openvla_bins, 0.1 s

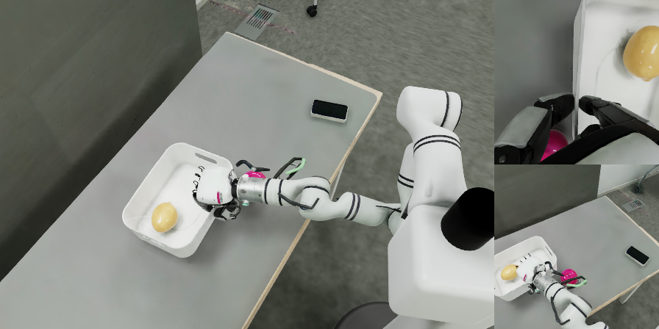R -87 123 1152, -15 47 87, -89 -44 9, 2, tips 32 57 146, 30 85 151, 9 70 85, -9 71 80, -29 73 76. Camera 1143, 0 -53 -85

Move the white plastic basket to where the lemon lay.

129 133 125 129 129 131 0 128 128 128 128 128 128 128 128 128 128 128 128 128 128 128
